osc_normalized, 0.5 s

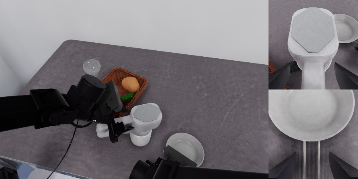R 158 -160 23, 49 -25 -83, -45 -89 1, 47. L 256 13 156, 34 -66 -67, -90 -44 -2, 62. Camera -24 -58 631, 65 11 -75, 17 -99 0

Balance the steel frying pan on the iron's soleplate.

[0.002, -0.002, 0.001, 0.001, 0.006, -0.003, 0.93, 0.000, 0.000, 0.005, 0.008, 0.006, 0.002, -0.46]
